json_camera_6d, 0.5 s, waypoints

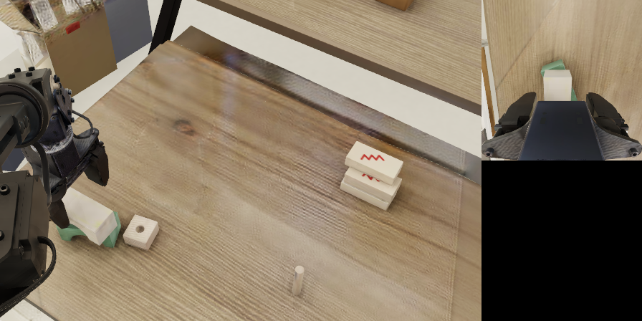R -172 35 633, 1 59 81, 51 -70 50, 51. Camera 591, 0 -63 -78
{"arm": {"position": [-0.172, 0.035, 0.633], "rotation": [-0.859, -0.408, 0.311, 0.513, -0.697, 0.502], "gripper": 0.051}}

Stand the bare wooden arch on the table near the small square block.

{"arm": {"position": [-0.170, 0.053, 0.653], "rotation": [-0.856, -0.393, 0.335, 0.516, -0.677, 0.524], "gripper": 0.011}}
